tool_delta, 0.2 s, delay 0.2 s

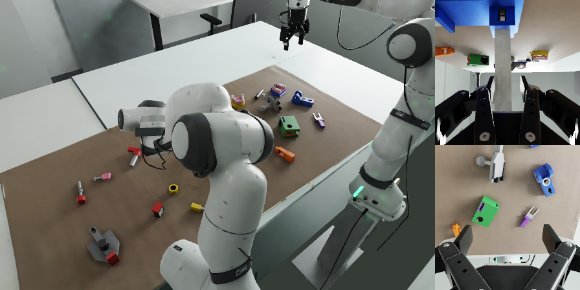R 333 519 1130, 9 99 -7, 82 -3 57, 87. L -75 715 859, 70 47 54, -60 -1 80, 42. Camera 868, 0 70 71, 100 0 0

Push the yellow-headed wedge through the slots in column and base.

L507492498502503499499
